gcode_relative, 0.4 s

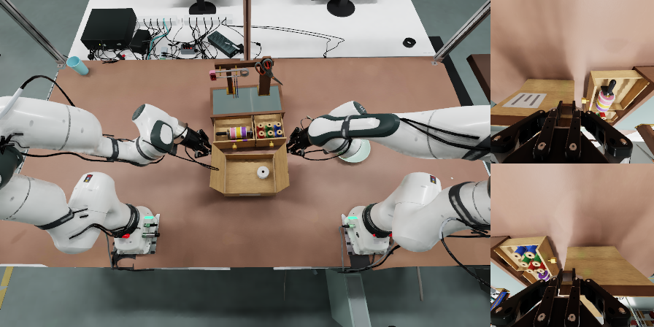R 306 -173 151, 1 52 -86, -100 0 -1, 25. L 303 173 145, -1 -55 -84, 100 1 -2, 25. Camera -110 8 1027, 37 1 -93, 0 -100 -1

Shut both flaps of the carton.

T1 G91 G1 X-0.6 Y13.9 Z5.8 A-1.2 B0.2 C0.4 S0.0
T2 G91 G1 X1.0 Y-13.1 Z8.2 A2.2 B-0.8 C0.0 S0.0
